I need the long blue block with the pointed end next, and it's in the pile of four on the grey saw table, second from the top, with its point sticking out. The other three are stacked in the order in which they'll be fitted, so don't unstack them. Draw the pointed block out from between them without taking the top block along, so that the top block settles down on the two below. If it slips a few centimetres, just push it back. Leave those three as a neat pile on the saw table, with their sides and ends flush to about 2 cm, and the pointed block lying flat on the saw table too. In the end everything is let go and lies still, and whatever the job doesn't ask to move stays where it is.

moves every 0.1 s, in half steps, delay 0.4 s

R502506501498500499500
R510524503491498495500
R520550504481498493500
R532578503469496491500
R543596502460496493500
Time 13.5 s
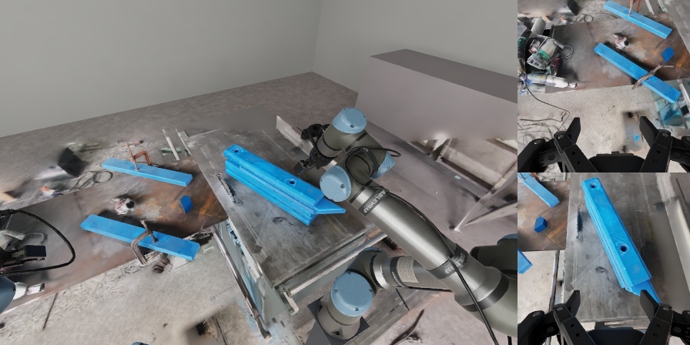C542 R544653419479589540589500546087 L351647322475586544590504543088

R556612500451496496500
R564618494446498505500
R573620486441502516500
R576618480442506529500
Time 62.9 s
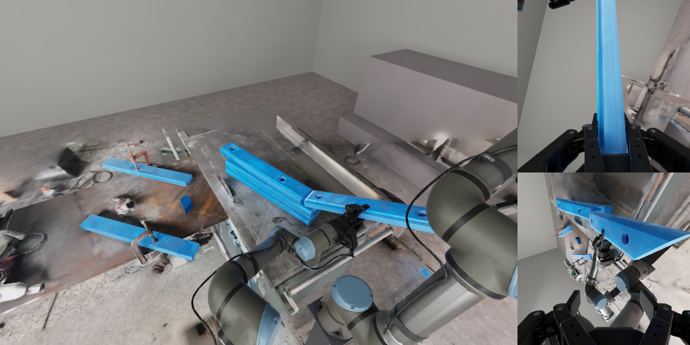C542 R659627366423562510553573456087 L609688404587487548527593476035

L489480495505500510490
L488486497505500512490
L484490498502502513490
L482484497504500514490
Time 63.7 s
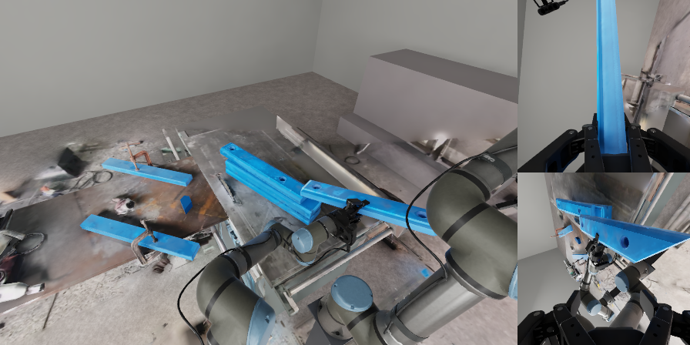C542 R660627366423562510553573456087 L604681403588497547513598482035

L490492497502500509490
L491492495502500507490
L491494495502500507490
L495494496
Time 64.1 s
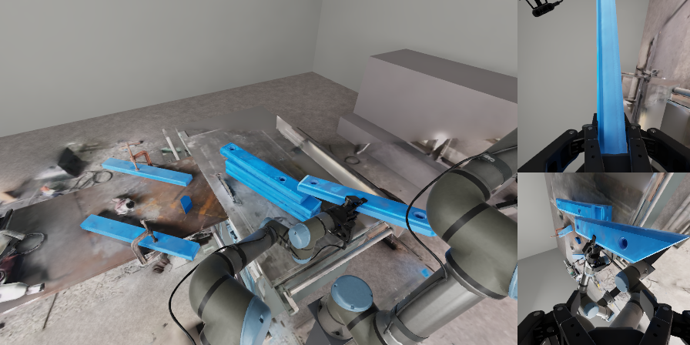C542 R660627366423562510553573456087 L601678403588502547506599485035

L495496496500502506490
L495496496500502506490
L495496496502502507490
L497496497
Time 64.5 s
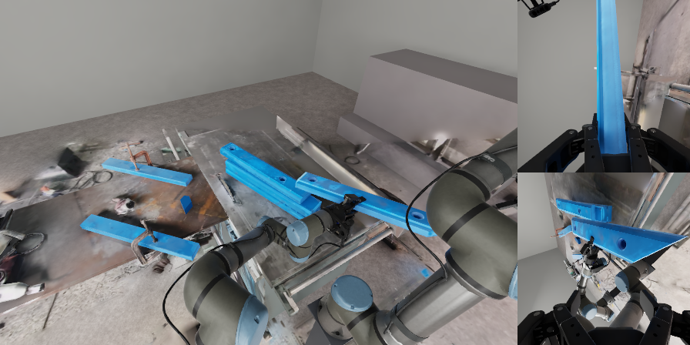C542 R660627366423562510553573456087 L599676403588505548502599486035

L497498497501500502490
L497498495501500504490
L497498495
L499498496
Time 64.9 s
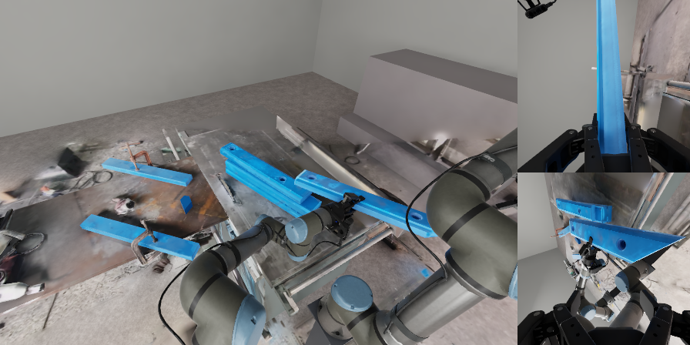C542 R660627366423562510553573456087 L598675403588508548498599487035

L499498498499502502490
L499498498501500504490
L497498495
L497498495
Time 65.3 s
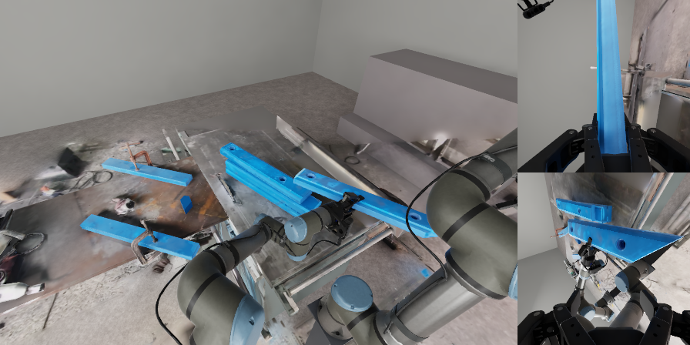C542 R660627366423562510553573456087 L597675403587509548496599488035

L500498494499502502490
L499496496
L499498498501502504490
L499500498
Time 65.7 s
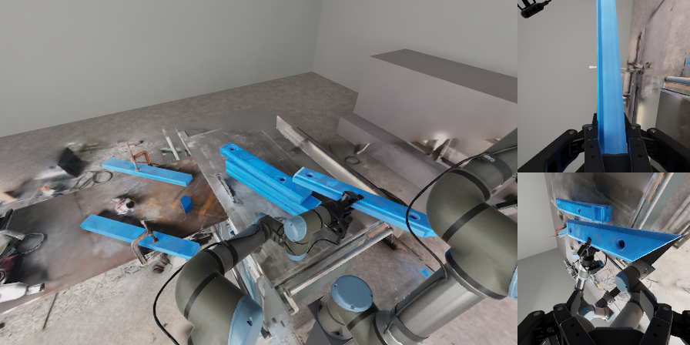C542 R660627366423562510553573456087 L596674404587511548494599488035

L499500496
L501500496
L502500494
L503500497
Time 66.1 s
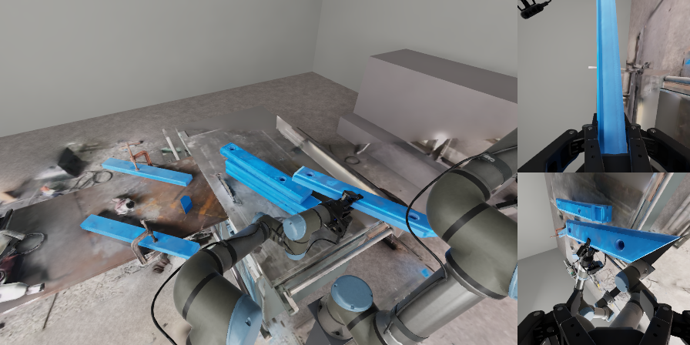C542 R660627366423562510553573456087 L596673404587512548493599489035

L503502497
L503502497
hold
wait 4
L489502501499500502490
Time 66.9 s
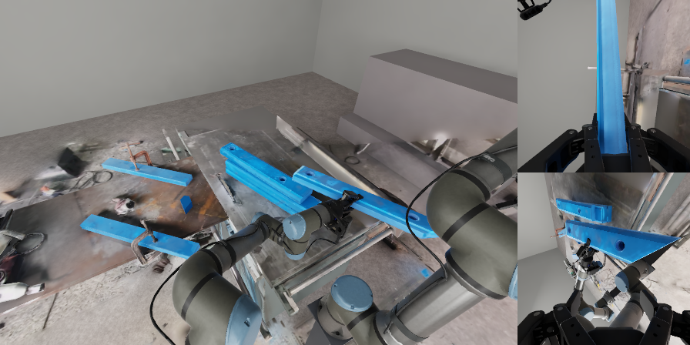C542 R660627366423562510553573456087 L595673403587512548492599489035

L476504504497500503490
L476504504
L474500505498498501490
L475502501495498503490
L465502505495498503490
L465502505495498503490
L465504505495500503490
L465502505495500503490
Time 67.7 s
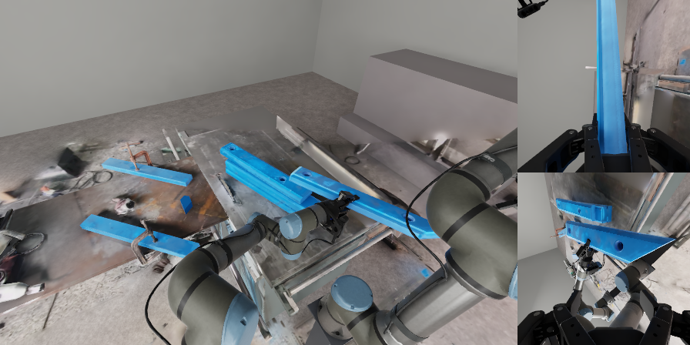C542 R660627366423562510553573456087 L592675404587515548490599487035

L467502505495500503490
L467504505495498503490
L468506503495498503490
L467508505494498505490
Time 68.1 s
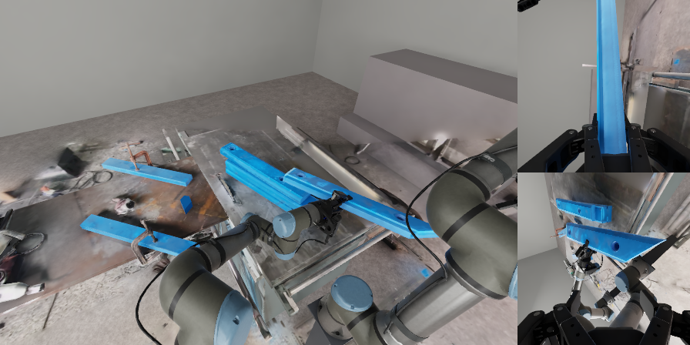C542 R660627366423562510553573456087 L586676404586518548488598484035

L467510505494498505490
L467510505
L467508505495500503490
L467508505
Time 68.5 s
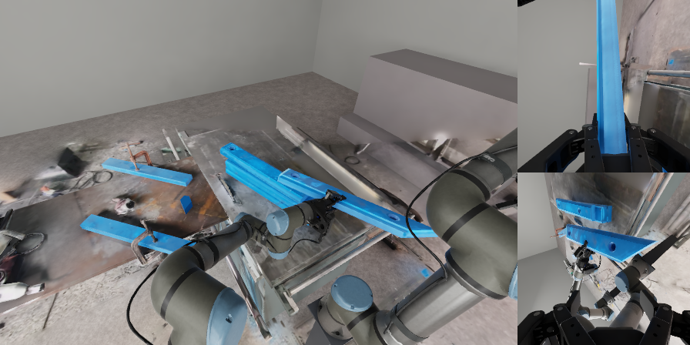C542 R660627366423562510553573456087 L581677405586521548487597481035

L467508505495500503490
L470510504495498503490
L469510506494498505490
L471514506494498505490
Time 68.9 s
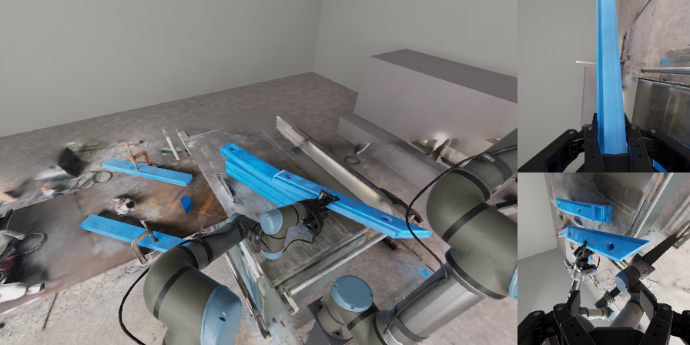C542 R660627366423562510553573456087 L574680406585525547485596477035

L471516508
L471516506495500503490
L469514506495500503490
L471514506495498503490
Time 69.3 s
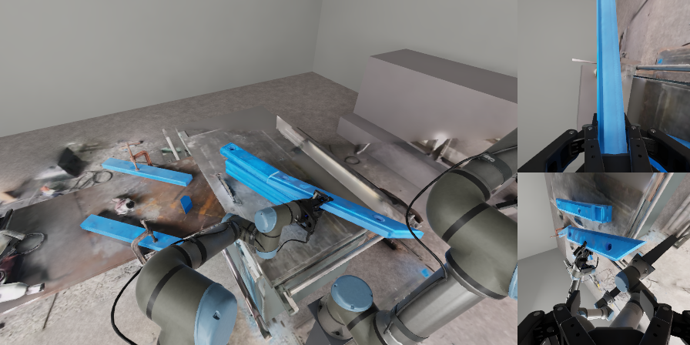C542 R660627366423562510553573456087 L569682407584528547483595474035

L471514506495498503490
L471516506495498503490
L471516506494500505490
L473518507495500503490
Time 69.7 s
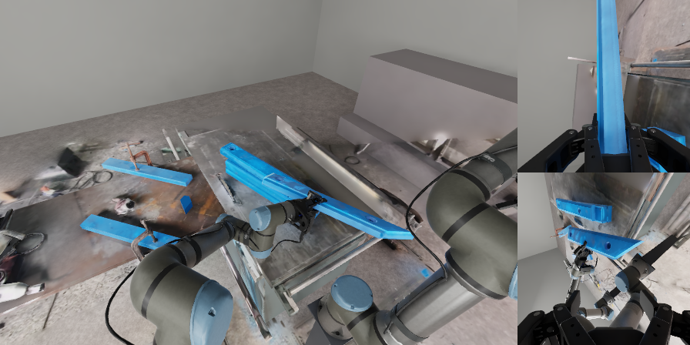C542 R660627366423562510553573456087 L564685408583531546481594471035

L475518507495500503490
L475520507495498503490
L475520507494498505490
L473520509494498505490
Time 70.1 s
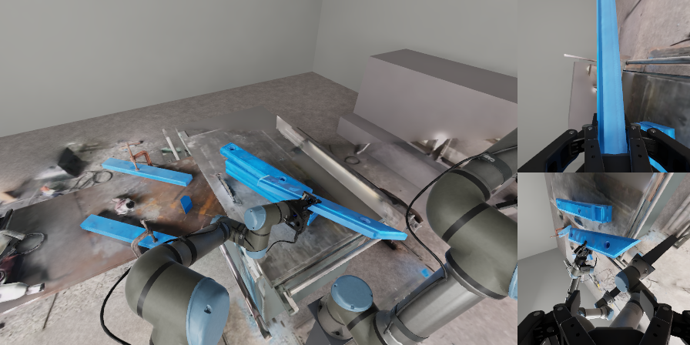C542 R660627366423562510553573456087 L559688409582534546479593468035

L473518509495500503490
L475520507495500503490
L477520508495500503490
L477524508494498505490
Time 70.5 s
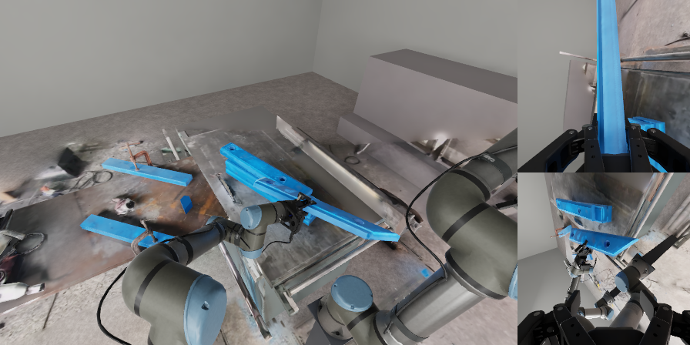C542 R660627366423562510553573456087 L555692411581537546477591465035

L477522508495498503490
L477524508495498503490
L476522510495500503490
L479526508493500504490
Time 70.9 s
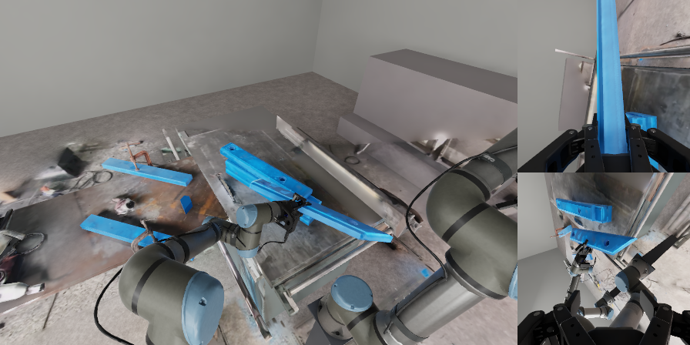C542 R660627366423562510553573456087 L551696413580540545476590463035

L479530508493500504490
L479528508493498502490
L478530510495498503490
L479530508495498503490
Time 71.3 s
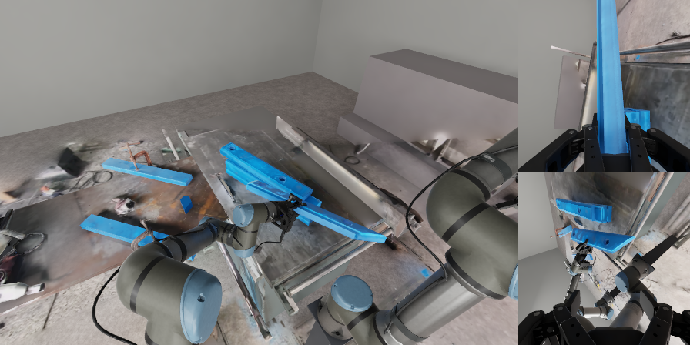C542 R660627366423562510553573456087 L547700414579543544474588460035

L481532509494500505490
L481532509493500504490
L480530511493500504490
L480526511495498503490
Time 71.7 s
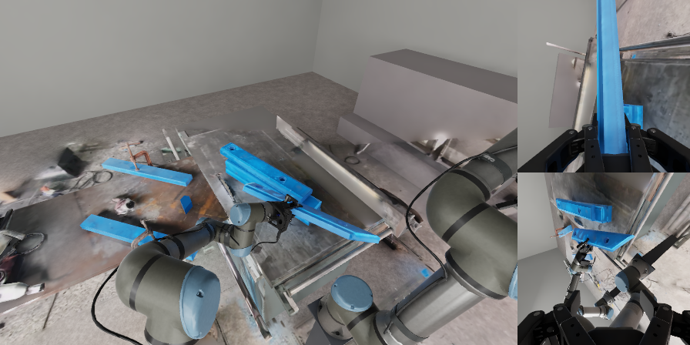C542 R660627366423562510553573456087 L543704416578546543473586457035

L480526513495498503490
L482528512495498503490
L482532512495500503490
L485530510
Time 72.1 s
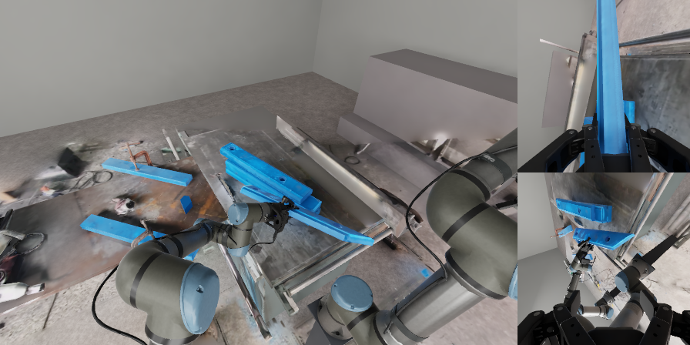C542 R660627366423562510553573456087 L540709418576549542471584454035

L484530512498500501490
L484528512
L484528512498500501490
L484528512
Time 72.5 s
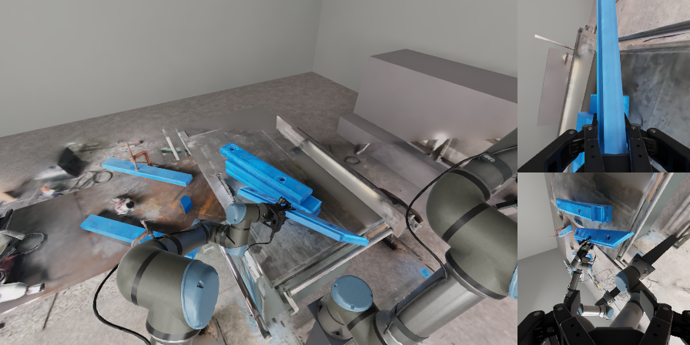C542 R660627366423562510553573456087 L537713420575551542470582452035

L484528512498500501490
L484528512
L485528515
L487528515
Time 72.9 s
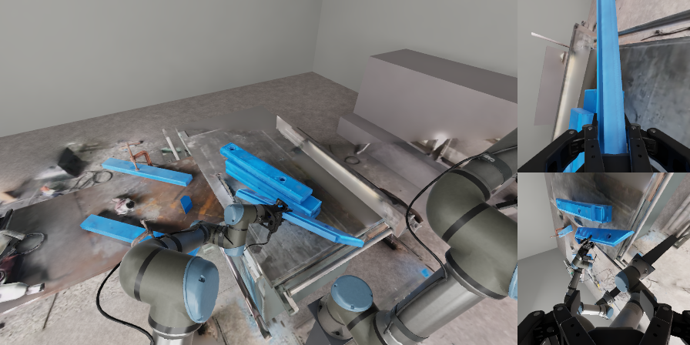C542 R660627366423562510553573456087 L534719422575553541469582451035

L487528515
L488526511
L488524511
L489520509
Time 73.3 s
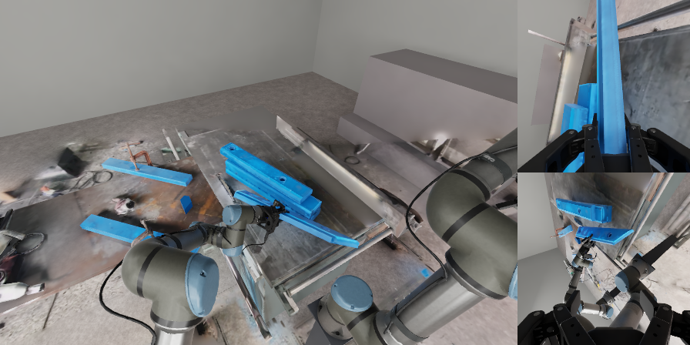C542 R660627366423562510553573456087 L531724424574553540469581450035

L491518510
L491518508
L493516509
L491514508
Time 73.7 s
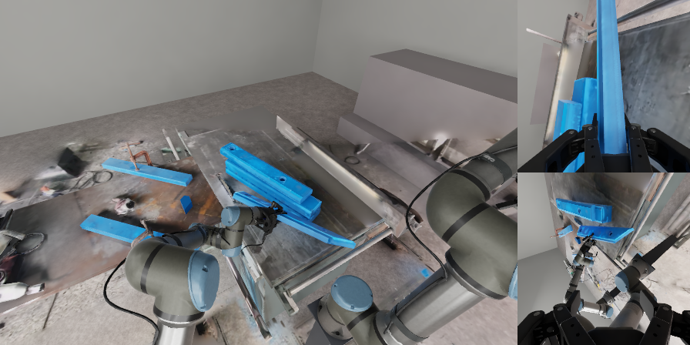C542 R660627366423562510553573456087 L529728426574553540469581450035

L494512507
L494510505
L495510503
L495510503
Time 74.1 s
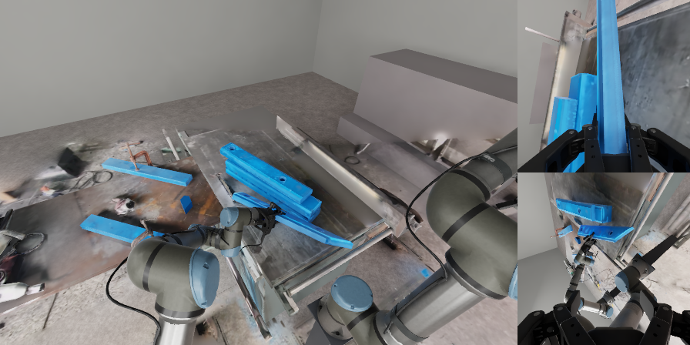C542 R660627366423562510553573456087 L528731428574553540469581450035

L495510503
L497510503
L496508505
L497508503
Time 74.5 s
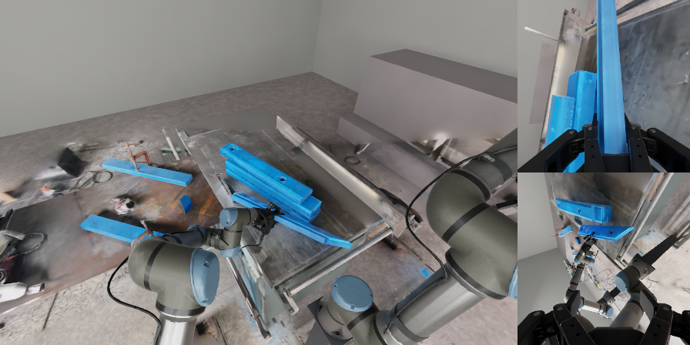C542 R660627366423562510553573456087 L527733429574553540469581450035

L497506503
L498504501
L498506501
L498506501
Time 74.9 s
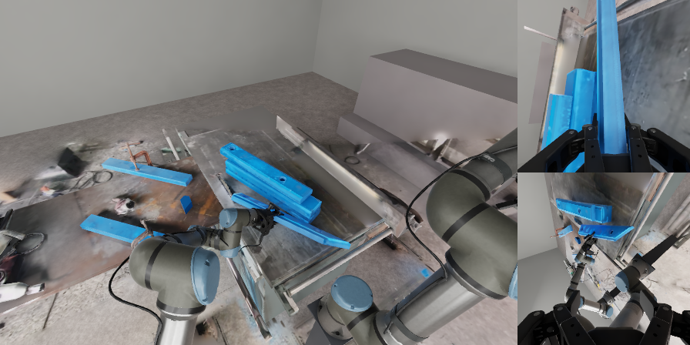C542 R660627366423562510553573456087 L526734429574553540469581450035

L498508501
L498506501
L498506501
L498506501
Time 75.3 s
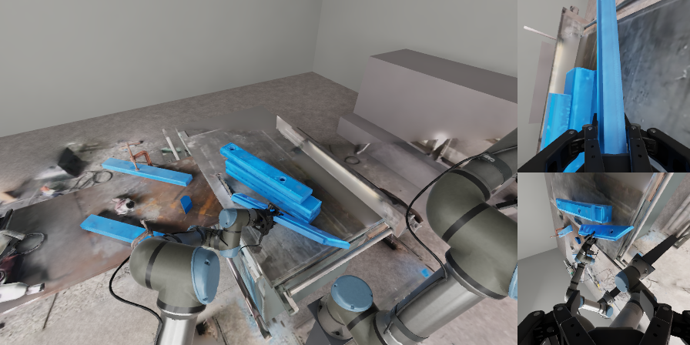C542 R660627366423562510553573456087 L526735430574553541469581450035

L498506501
L498506501
L498506501
L498506501
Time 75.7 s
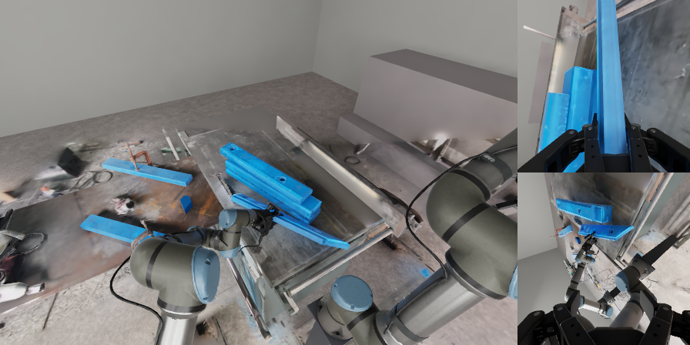C542 R660627366423562510553573456087 L526736430574553540469581450035

hold
hold
hold
hold
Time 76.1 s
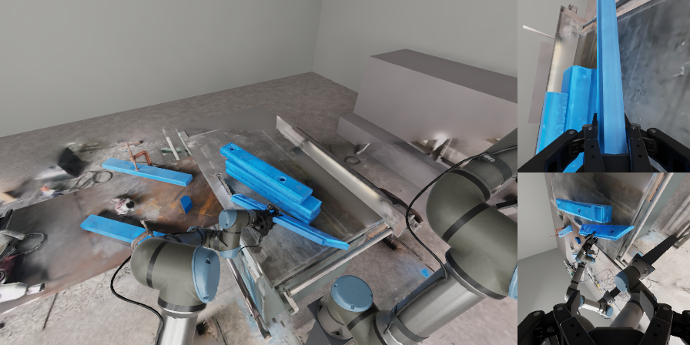C542 R660627366423562510553573456087 L525737430574553540469581450035

L500500500498500499514
L500500500498500501512
L497506495495500503525
L494510492495500503519
L492516485493500504526
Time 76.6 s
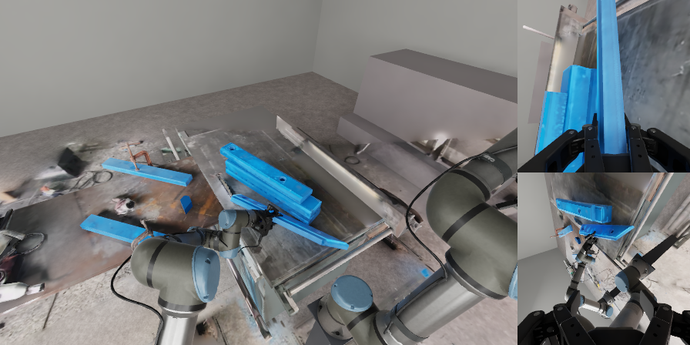C542 R660627366423562510553573456087 L525738430574553540469581450035

L488516482493500504514
L486514477493500504526
L486512475493500504513
L485510473493500504514
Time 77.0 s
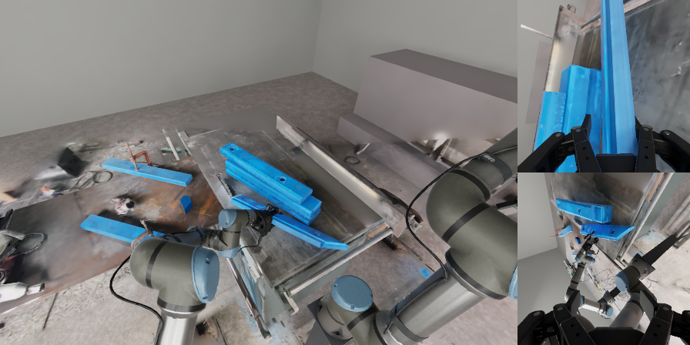C542 R660627366423562510553573456087 L525738430574555539468580449059

L483508472493498504500
L483506472493498502500
L483504472493500504500
L483508472492500506500
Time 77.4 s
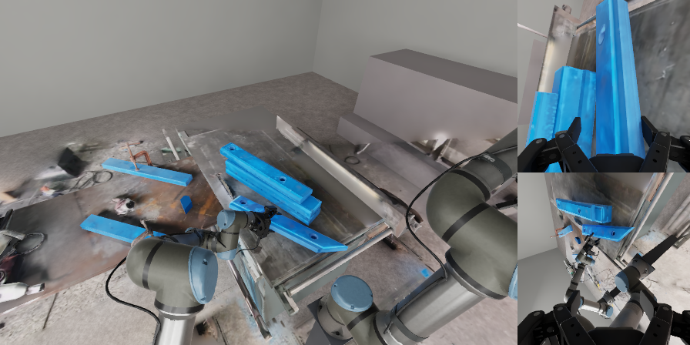C542 R660627366423562510553573456087 L523740426573558537467577446086

L485506473492500506500
L489486480490498505500
L491460487488500505500
L492438491490500505500
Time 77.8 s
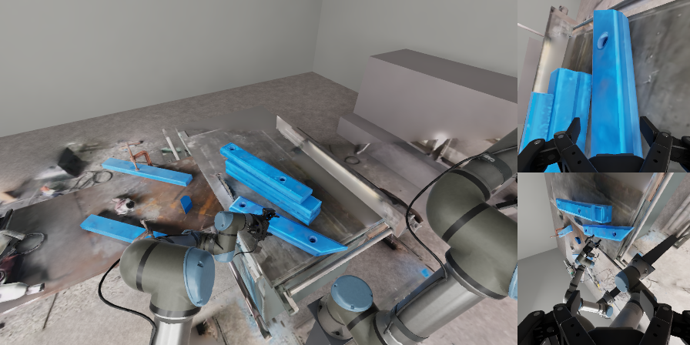C542 R660627366423562510553573456087 L520740422572560536465575443088

L491430493493500504500
L485418496493500504500
L480406498493500502500
L477398500
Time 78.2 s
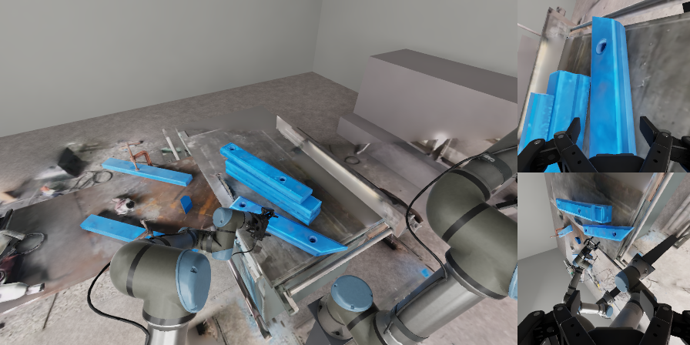C542 R660627366423562510553573456087 L518735418569565532463570439088

L478400498495500503500
L478400498
L475398499495500503500
L475398499495498503500
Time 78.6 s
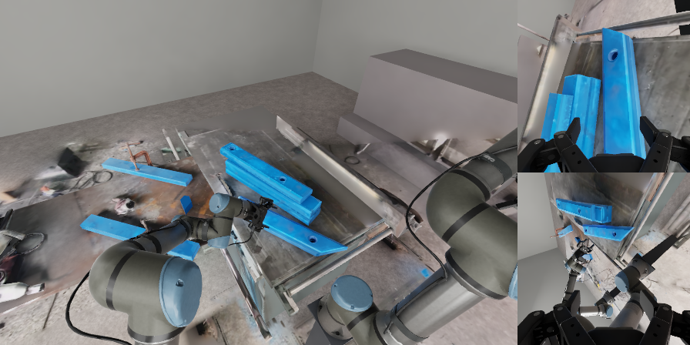C542 R660627366423562510553573456087 L516721418568567530461567437088

L477398500
L486438498
L492478498
L499508496
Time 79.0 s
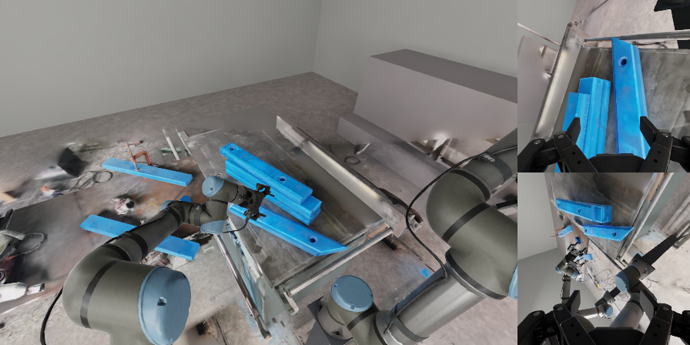C542 R660627366423562510553573456087 L511699418568568528461566436088

L499508498
L499508498
L499506498
L499506498
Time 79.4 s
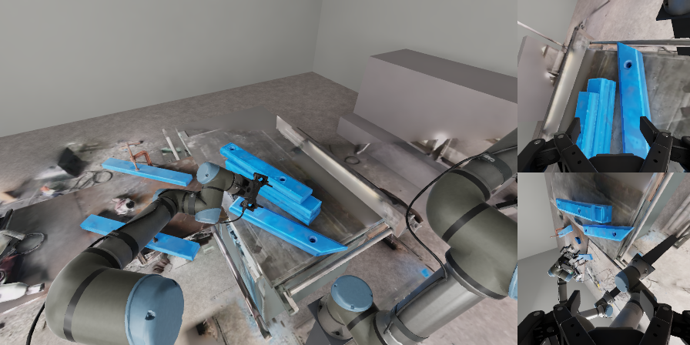C542 R660627366423562510553573456087 L509687419567569528461565435088

L501504498
hold
hold
hold
R500502506500498500500
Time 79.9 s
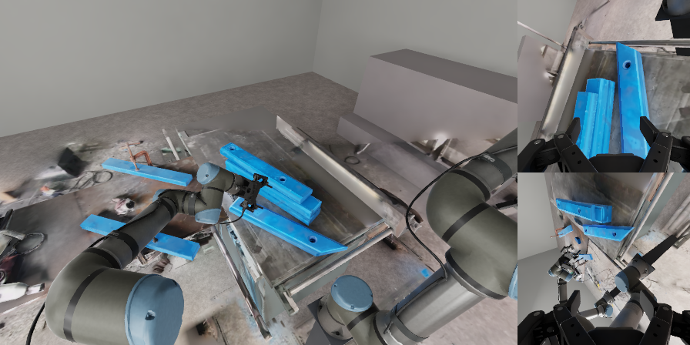C542 R660627366423562510553573456087 L509688418567569528460564435088

R505512524499494498500
R511528555496486493500
R517544586495476488500
R516558619494468484500
R511570649495464480500
R499580679496460476500
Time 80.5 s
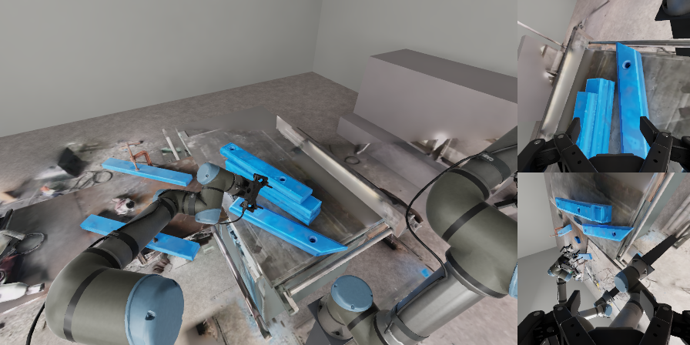C542 R660629368423563508554572457087 L509688418567569528460564434088

R479590704499456475500
R453598728499452473500
R422604748504450470500
R387606761507448469500
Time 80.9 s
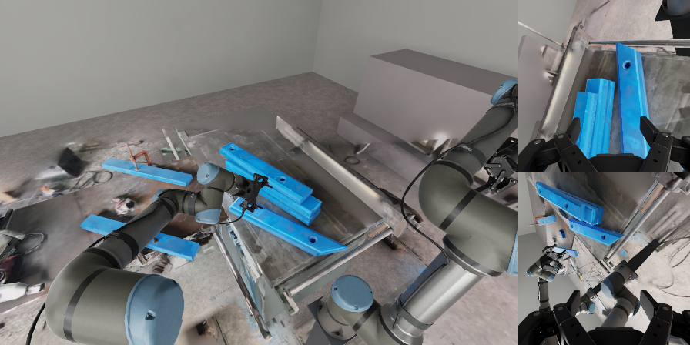C542 R663640391430571491569564467087 L509688418567569528460564434088

R416566667506466479500
R389568668508466479500
R348578689513462477500
R361568664511468482500
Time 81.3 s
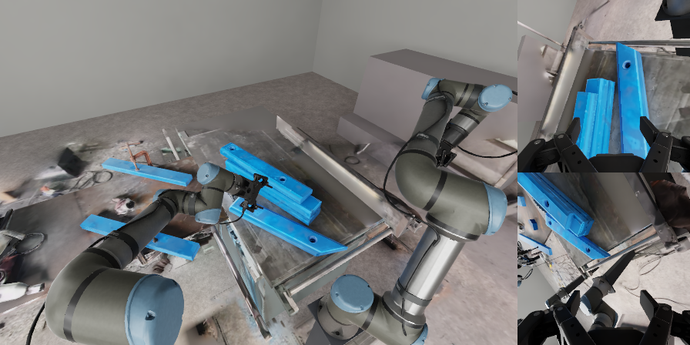C542 R655655427447581475585552487087 L509688418567569528460564434088

R342568650511470482500
R296576660516466482500
R315566638515468484500
R307560613516470488500
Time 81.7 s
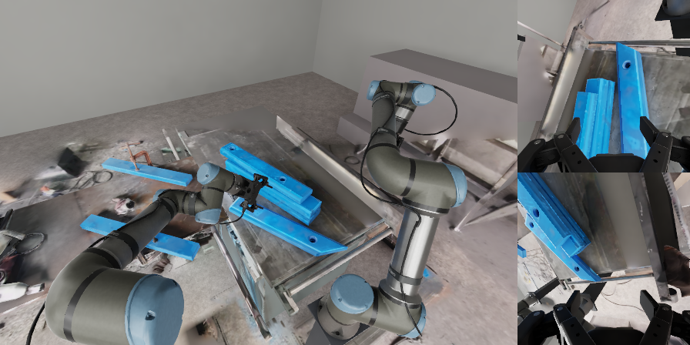C542 R633670464468590469592538513087 L509688418567569528460564434088

R267566610520468487500
R290556594517472490500
R295552568517476492500
R269556556519474493500
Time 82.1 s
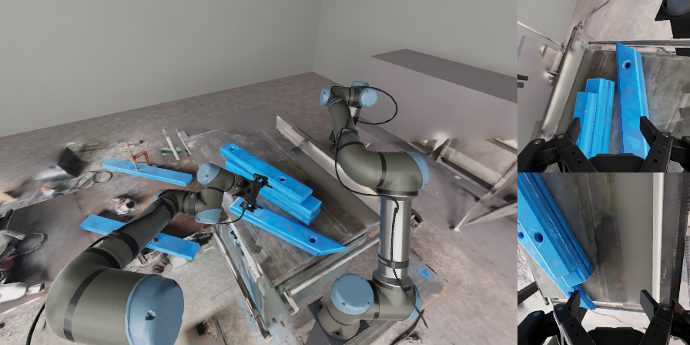C542 R598684494485595473590525536087 L509688418567569528460564434088

R295548547517476492500
R311542527516478496500
R304544515515480498500
R250552509520474497500
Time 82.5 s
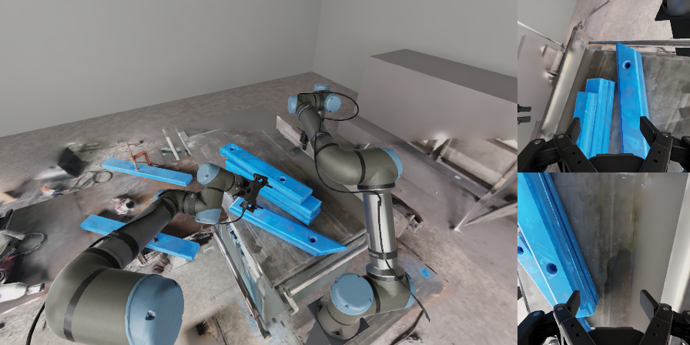C542 R567692508493598481585516551087 L509688418567569528460564434088

R299542496515480498500
R351530490511486499500
R409518492506492500500
R459508497
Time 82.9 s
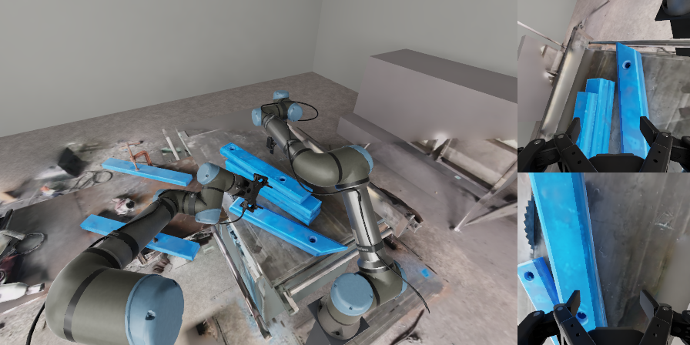C542 R519703515499600493574505567087 L509688418567569528460564434088

R489502501
hold
hold
hold
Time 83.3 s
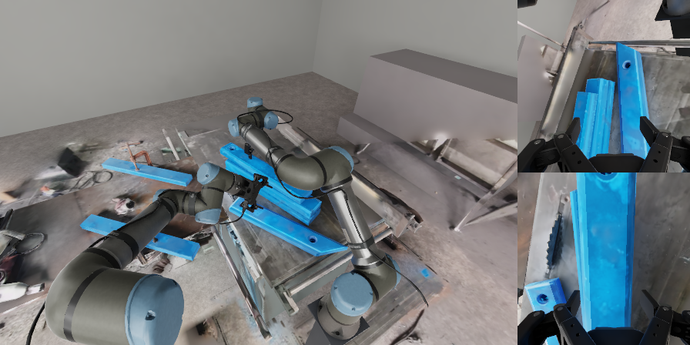C542 R495708514500600500569500573087 L509688418567569528460564434088

hold
R498502499
R498504499
R500506500
R500506500
R500508500
R500506500
R501508498
R501508498
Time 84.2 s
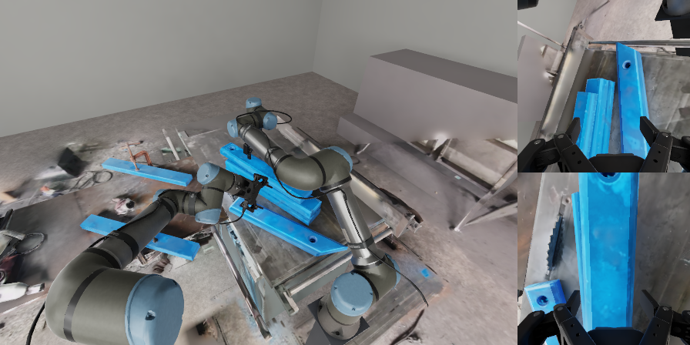C542 R493708514500600500568500573087 L509688418567569528460564434088

R500508500
R500502500
R500504500
R500506500
